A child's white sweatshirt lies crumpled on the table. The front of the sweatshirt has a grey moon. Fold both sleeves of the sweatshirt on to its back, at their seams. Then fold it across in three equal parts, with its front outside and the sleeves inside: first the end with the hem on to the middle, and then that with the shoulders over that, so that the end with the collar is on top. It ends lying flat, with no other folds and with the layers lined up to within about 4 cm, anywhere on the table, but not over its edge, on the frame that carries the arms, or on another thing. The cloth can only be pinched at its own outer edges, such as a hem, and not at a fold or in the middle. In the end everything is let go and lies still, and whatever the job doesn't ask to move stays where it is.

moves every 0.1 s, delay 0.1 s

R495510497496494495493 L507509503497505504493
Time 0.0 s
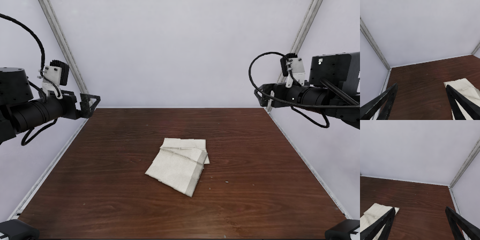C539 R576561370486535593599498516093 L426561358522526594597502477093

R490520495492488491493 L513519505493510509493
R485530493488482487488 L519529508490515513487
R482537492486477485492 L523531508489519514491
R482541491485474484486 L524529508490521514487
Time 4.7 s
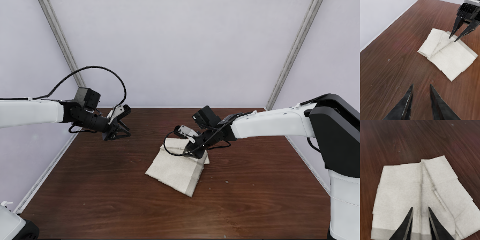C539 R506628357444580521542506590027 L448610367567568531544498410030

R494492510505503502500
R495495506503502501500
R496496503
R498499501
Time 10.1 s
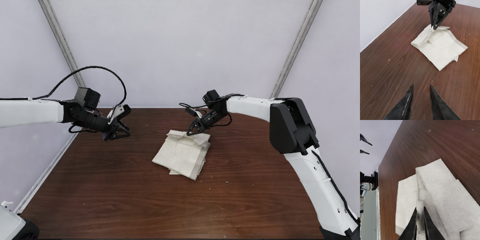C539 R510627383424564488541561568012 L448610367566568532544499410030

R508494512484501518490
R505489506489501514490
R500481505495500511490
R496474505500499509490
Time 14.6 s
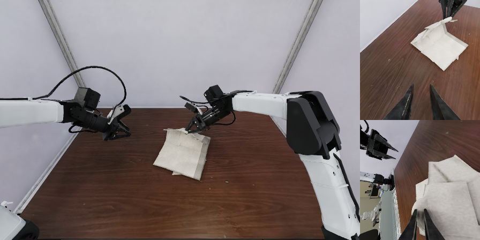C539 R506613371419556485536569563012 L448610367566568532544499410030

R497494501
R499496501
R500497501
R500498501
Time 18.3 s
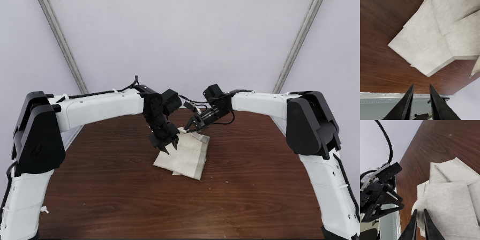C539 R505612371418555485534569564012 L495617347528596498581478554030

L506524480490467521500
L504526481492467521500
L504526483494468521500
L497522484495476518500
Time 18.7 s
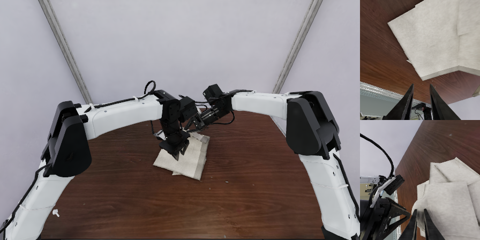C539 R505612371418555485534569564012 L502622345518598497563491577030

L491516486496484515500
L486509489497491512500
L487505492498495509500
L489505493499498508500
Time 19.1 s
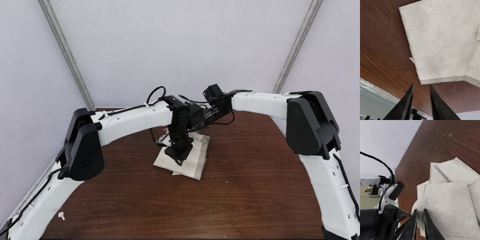C539 R505612371418555485534569564012 L503625342511599495551498586030

L490506493499499508500
L491505494499500507500
L493505496499500505500
L496504497499501503500
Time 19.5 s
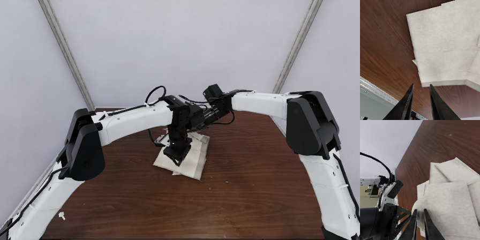C539 R505612371418555485534569564012 L501626342506600495549501587030

L499502497
L501501498
hold
hold
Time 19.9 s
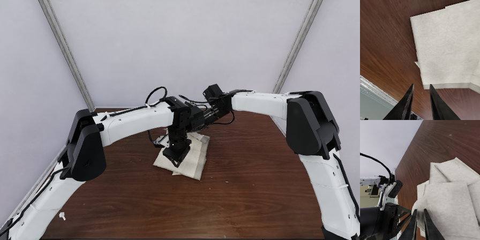C539 R505612371418555485534569564012 L500627341504600494549503587030

hold
L501499501
hold
L502514500
L504530500
L504537499
L504536500
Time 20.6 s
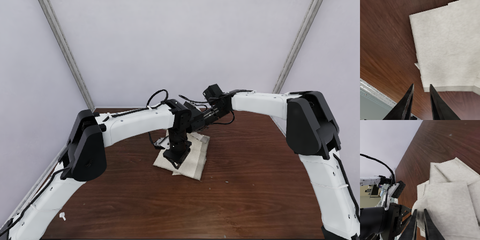C539 R505612371418555485534569564012 L500630341503600494550504587030

L505524501
L505515501
L503509501501500499493
L502508500500500499493
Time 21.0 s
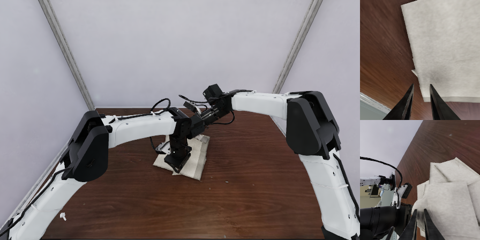C539 R505612371418555485534569564012 L501636341504600494550503587029

L500508499500500500490
L500508498500500500494
L499507498499500500492
L500504499500500500495
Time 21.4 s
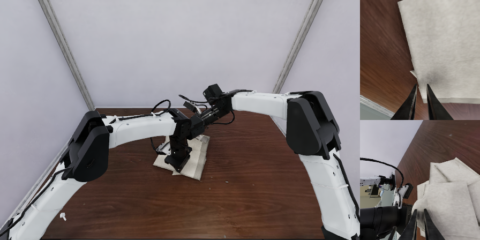C539 R505611371418555485534569564012 L501638341504600494550503587018

L501501500500500500492
L500501500500499500495
L500501499500499500486
L500501499500500500487
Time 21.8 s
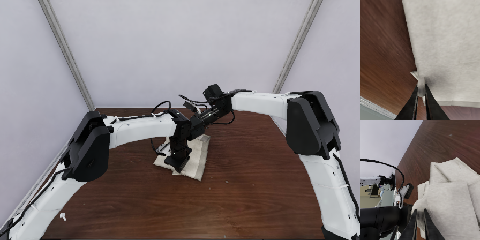C539 R505611371418555485534569564012 L501638341504600494550503587012

L500500499500500500489
L500499500500500500489
L500499500500500500489
hold
R502490504499500500490 L499496499499499500490
R504480507498500501490 L499494498
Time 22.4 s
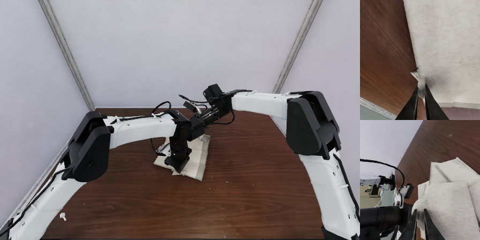C539 R505611371418555485534569564012 L501639340504600494550503587011

R507475513497501501490 L497493494498500500490
R511482515494501501490 L494492490497500500490
R517499516490502500490 L489492483497501500490
R519515518488502500490 L485492476497502500490
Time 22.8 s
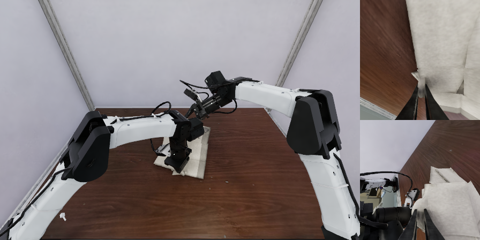C539 R505597375416553488533567567012 L500639340503600494550504587011

R519530518488502500490 L484491471497503499490
R519533521491502501490 L484492467497504499490
R520535523493503502490 L485493465497505500490
R521536526496503503490 L483493464496505500490
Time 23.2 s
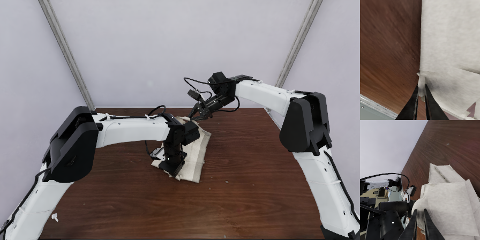C539 R509600376417552482534575557011 L496638335504600495551502586011

R522542529498504504490 L483493465496505501490
R523548531499504505490 L481493465495505502490
R524555532500505504490 L482494465494505503490
R524560534501505504490 L482495465493505504490
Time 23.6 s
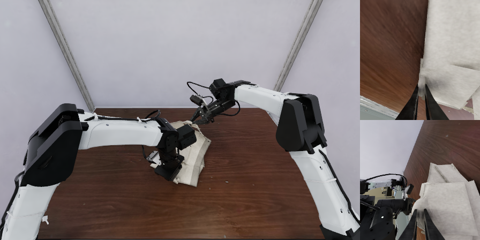C539 R511606377415547477532582548011 L494638331508600499553496585011

R522562535503505503490 L483496467492504505490
R521562535504505503490 L482496468491504506490
R520551532506505502490 L483495469490503507490
R520541529507505501490 L482496468489503507490
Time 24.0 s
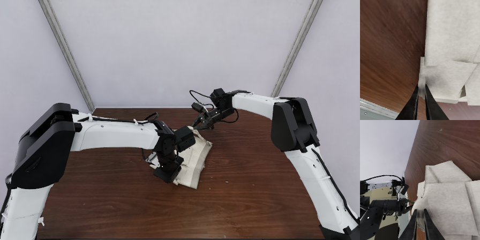C539 R512616379413541474528586542011 L494638330510599502554493584011

R519533527508505499490 L482496468489503507490
R519530526508505498490 L482496468489503507490
R519531526508505498490 L482496469489503507490
R520532527508506497490 L482498471489503508490
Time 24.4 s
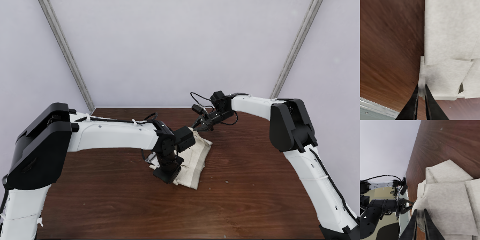C539 R512617379412538473526588541011 L494637330511599503554492584011

R520532527509506497490 L481502472489503508490
R520533527509506496490 L481503473488502509490
R520533528509506496490 L481503473488502509490
R520531528509506497490 L482502474489502508490
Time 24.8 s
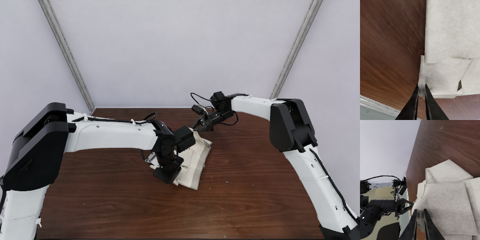C539 R512618379412538473525588540011 L494636329511599503554492584011

R520531528509506497490 L482502474489502508490
R520531528509506497490 L482502474489503508490
R520531528509506496490 L482502474489503508490
R520531528509506496490 L482502474489503508490
R520531528509506496490 L482502474489503508490
R520531528509506496490 L482502474489503508490
R520531528509506496490 L482502474489503508490
R520531528509506496490 L482502474489503508490
R520531528509506496490 L482502474489503508490
R500500500500500500490 L500500500500500500490
hold
R501502502
R503502504
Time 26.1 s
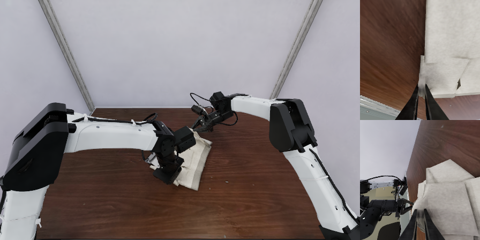C539 R512618378412538472525588540011 L494636329511599503554492584011

R504502506 L498499501
R505502506 L498499502
R505502506 L498499502
R504502506 L498499502
R504501506 L499499501
R500505500508502496490 L499499501
R496509493514502492490 L499499501
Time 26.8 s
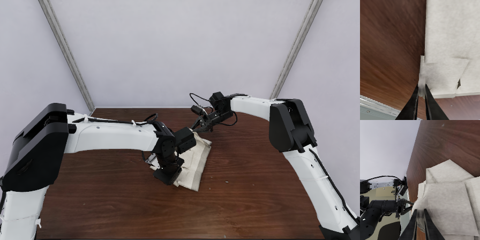C539 R512618378412538472525588540011 L494636328511599503554492584011

R492515486520502488490 L499499501
R486516483524501486490
R482522483525500486490 L499499502
R482530483524499485490 L500499503
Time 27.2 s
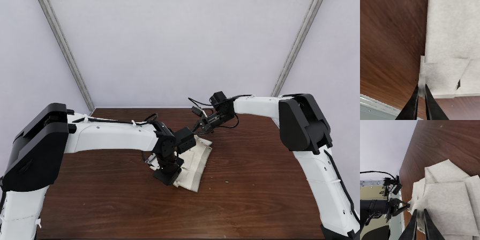C539 R511619373415549480533578554011 L494636328510599501554493584011

R484536483522499485490 L502499504
R487538483521499486490 L503499505
R489537483519499487490 L504499505503500498490
R489534483518498487490 L504499506503500498490
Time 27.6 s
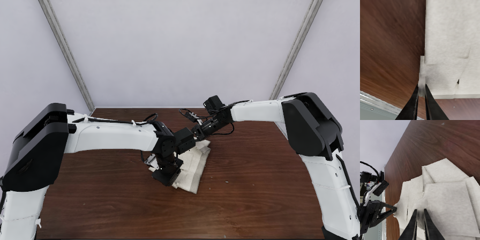C539 R507626369422562492540559570011 L493636327509600500555495584011

R492525487512499490514 L504499505503500498490
R494519488507499493506 L504499505503500498490
R498514489502499496500 L504499504
R500513489500499496500 L503499504
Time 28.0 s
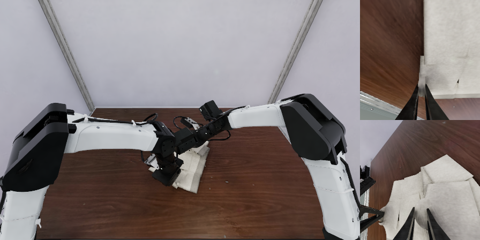C539 R505630367426567501542546578019 L494636327510600500555495584011

R500513488498499497500 L501499503
R500513487497499497500
R500512488497499497500
R500508491497499498505
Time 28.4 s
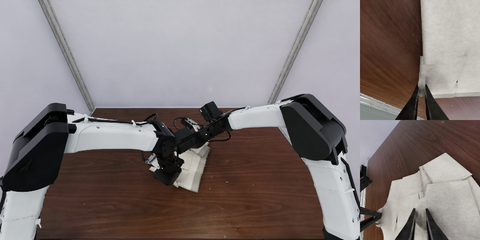C539 R506632367427569502544544578017 L494636328511599501554493584011

R498504493498499499505
R499503494
R500503495
R501502497
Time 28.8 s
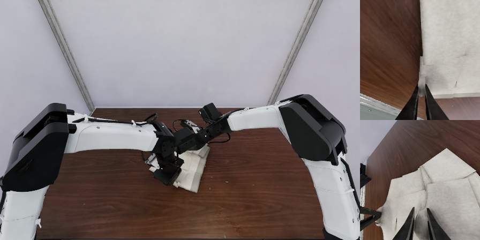C539 R505633366428569501543544578021 L494637328511599501554493584011

hold
R505494499
R510488498
R511485498505500495500
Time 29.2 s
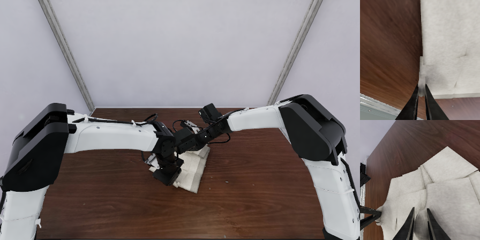C539 R505633365428570500544545578021 L494636328511599501554493584011

R510484499512499492500
R509486501518499488500
R508491502521500485500
R506494502522500483505
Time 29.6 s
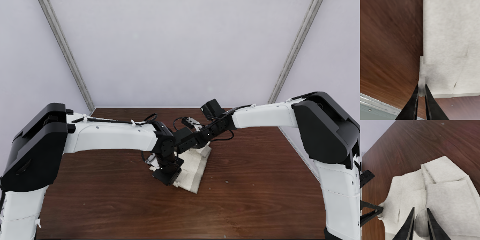C539 R508627365432573507545533583021 L494636328511599502554493584011

R507495503523500482505
R508497507517501486500
R508499509512502491500
R507500509506502495500
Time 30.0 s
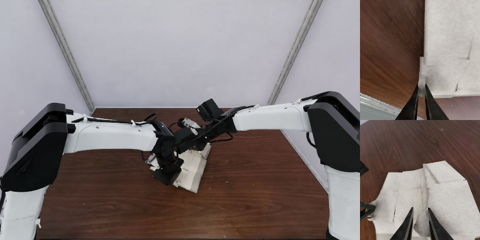C539 R508625363442579520546511588026 L494636328511599502554493584011

R506502508504502497500
R504500507503501498500
R503500506
R502499505
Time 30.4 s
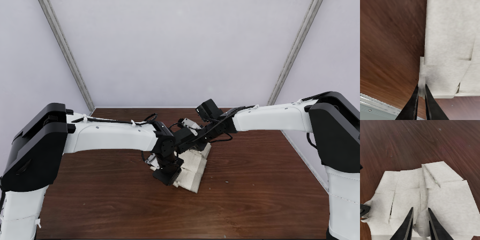C539 R509626364445580523546507588026 L494636328511599502555493583011

R502499504
R501499504
R501499503
R500499503
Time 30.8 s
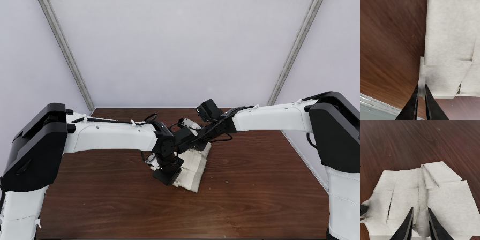C539 R509626364445580524547506588026 L494636328511599502555493583011

R500499503
R500499502
R499499502
R499499502
R499499501
R499499501
R499499501
R499499501
R499499501
hold
R495502494495500503500
R491504487490500506500
R487507481485500509500
R485510475481500511500
R487511478484500509500
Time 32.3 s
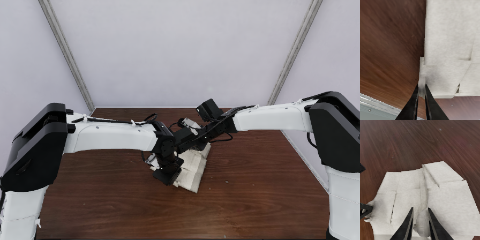C539 R508625363442579520547512588026 L494636328511599502555492583011

R491513482487500506500
R496515485490499502500
R498517486491499500500
R499517486492499500500
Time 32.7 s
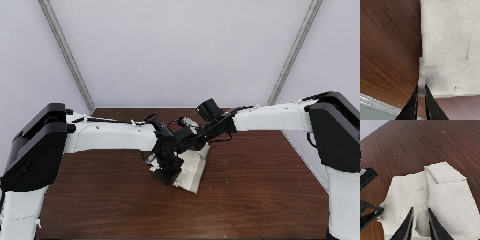C539 R506624361437576516547520586026 L494636328511599502555492583011

R499518487492499499500
R500517488493499499500
R500514491494499499500
R500509493496499499500
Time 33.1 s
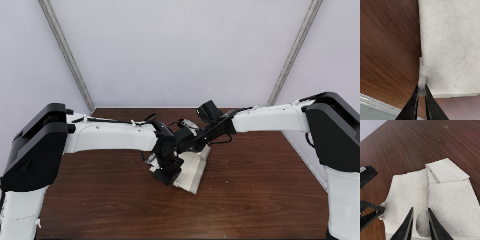C539 R506626360437577513547524585026 L494636328511599502555492583011

R500504496
R500501497
R501501499
R501501499
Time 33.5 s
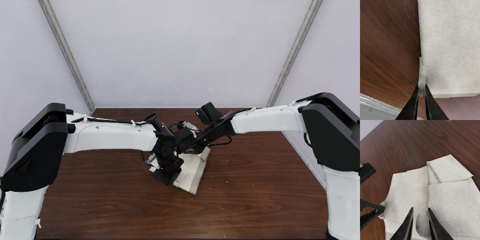C539 R506628359437577511546526585026 L494636328511599502555492583011

hold
hold
hold
hold
hold
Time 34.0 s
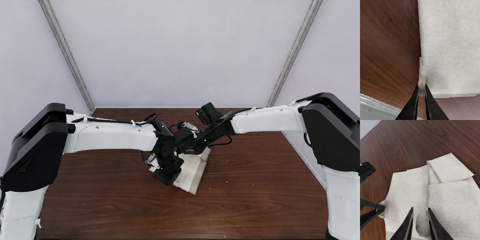C539 R506628358437577510547527584026 L494636328511599502555492583011

hold
R501500501493499504500
R502500501486499508500
R502500501479499511500
R502496505477500514500
R500490506477500515500
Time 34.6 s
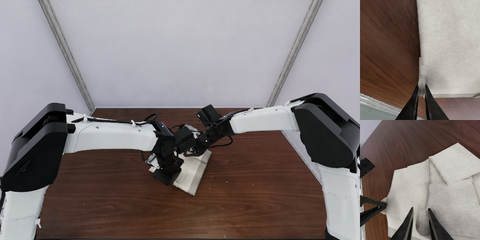C539 R507632357435576499545539580026 L494636328511599502555492583011

R498487503477499516500
R502484498483498513500
R507483494489499509500
R512481491494499506500
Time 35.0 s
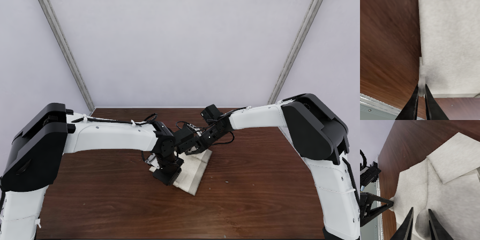C539 R509632358427567486540559570026 L494636328511599502555492583011

R514481490497499504500
R512481491498499504500
R508478495501499504500
R503477499503499504500
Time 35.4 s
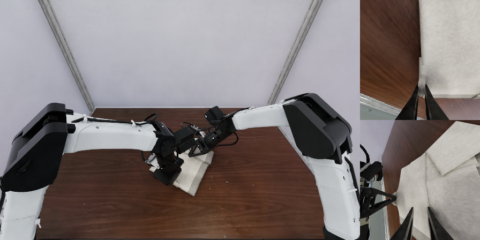C539 R512633356426565482540564565026 L494636328511599502555492583011

R502479499503499504500
R502481499503499504500
R502481499502499503500
R501482500503499503500
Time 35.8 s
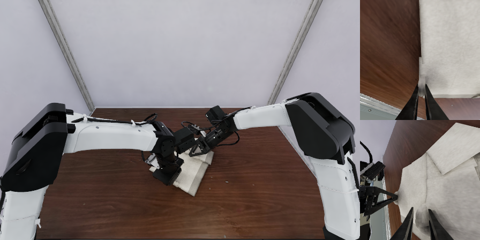C539 R512631356426564482540564566026 L494636328511599502555492583011

R500486501502499502500
R500494501
hold
R500502501
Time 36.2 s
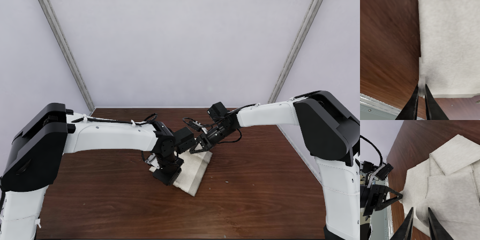C539 R513626356424563482537564567026 L494636328511599502555492583011

R499502502
R499502502
R498502502
R498501502
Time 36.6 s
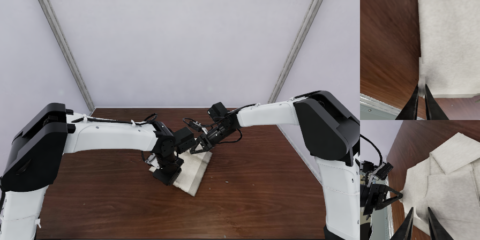C539 R513627355425563482537564567026 L494636328511599502555492583011

R498501502
R498501503
R499502502
R499503501
R500505500
R500505499
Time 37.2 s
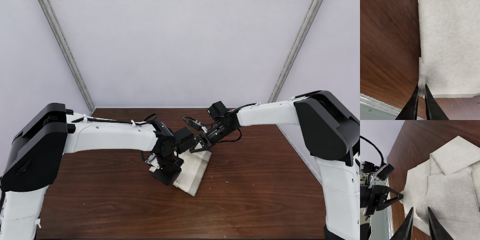C539 R512626356424563483537564568026 L494636328511599502555492583011

R500504499
R500502500
hold
hold
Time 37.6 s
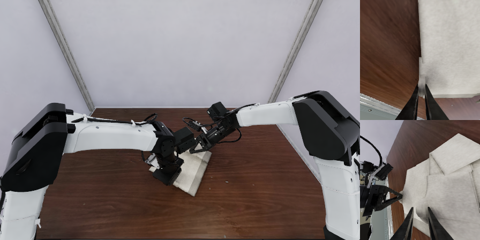C539 R512627356424563482537564567026 L494636328511599502555492583011

R504490506505498498500
R508480512511495496500
R503477520519491493500
R499481526525488490500
R493493526528485487500
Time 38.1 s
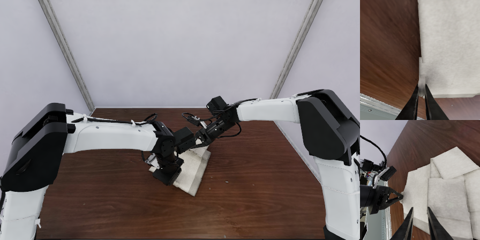C539 R512620360425565485534556575026 L494636328511599502555492583011

R489507523527483484500
R486518519526482481500
R485521516526482480500
R487521516526482481500
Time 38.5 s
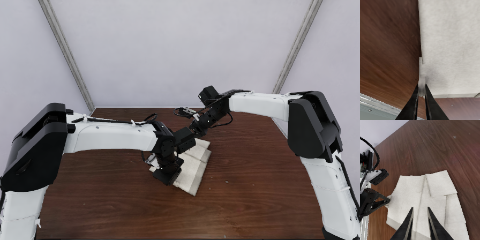C539 R506619369433574494525530592026 L494636328511599502555492583011

R491520517525483482500
R498515513518488486500
R504511508512493489500
R507507502506497492500
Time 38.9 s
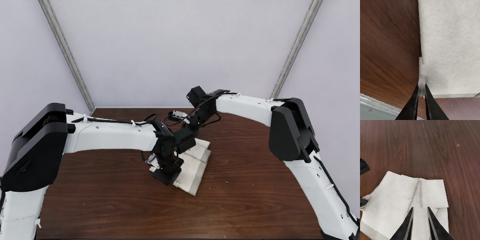C539 R500623374442582500512508599026 L494636328511599502555492583011

R506502501504499495500
R504501501503499496500
R503500501503499497500
R502500500502500497500
